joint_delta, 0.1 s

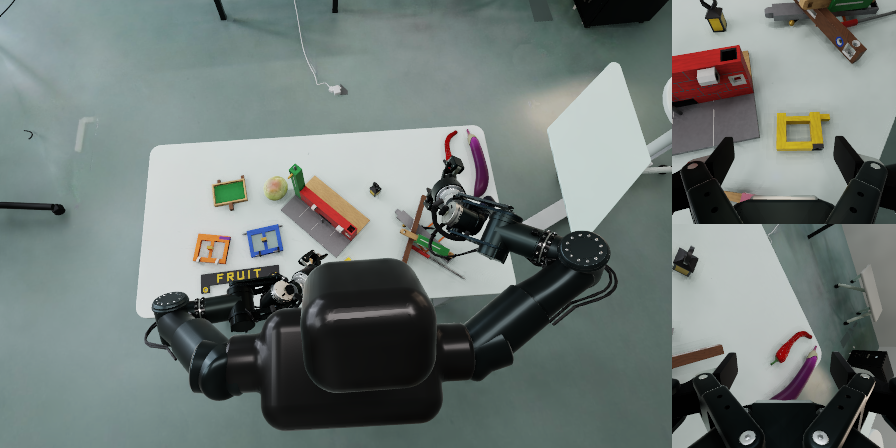R joints 89 -56 -15 110 73 -44 26, 459 -292 224, 71 -9 -70, 60 -46 66, 87. L joints -29 25 -12 -116 -56 32 -31, 250 10 78, 41 -56 -72, -84 -55 -4, 87. Camera 9 17 1214, 31 -1 -95, -7 -100 -1

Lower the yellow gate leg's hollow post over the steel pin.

L500484525526504467502500
